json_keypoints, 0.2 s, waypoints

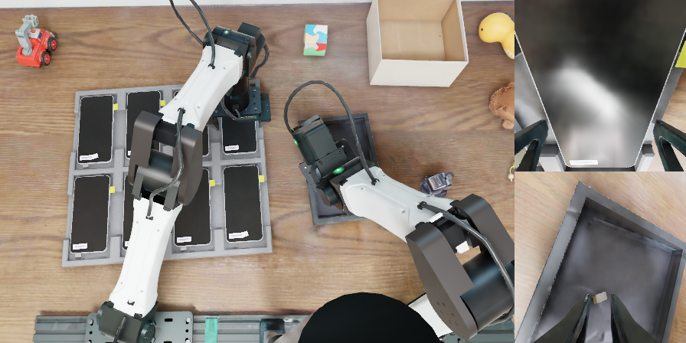R 345 -122 39, 56 -11 -82, 38 -85 37, 19. L 430 69 20, -12 -1 -99, 6 -100 0, 92. Camera 18 15 885, 33 1 -94, 0 -100 -2
{"right": {"points": [278.3, -109.0, 138.1, 337.6, -105.2, 32.0, 352.4, -138.7, 46.4]}, "left": {"points": [444.5, 70.1, 139.3, 433.9, 13.6, 20.1, 427.0, 125.0, 20.2]}}

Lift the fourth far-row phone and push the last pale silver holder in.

{"right": {"points": [276.6, -100.2, 132.5, 344.7, -106.5, 31.9, 348.8, -143.7, 44.9]}, "left": {"points": [443.1, 69.8, 139.8, 433.9, 13.5, 20.3, 426.9, 125.2, 20.7]}}
